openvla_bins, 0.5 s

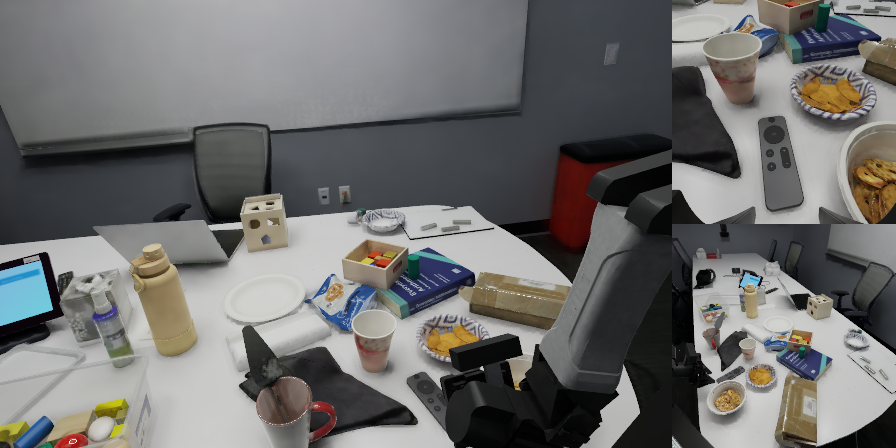R 210 308 641, -15 9 98, 97 -19 17, 56. Camera 620, -10 -91 -41

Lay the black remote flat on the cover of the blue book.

125 142 150 128 128 128 194
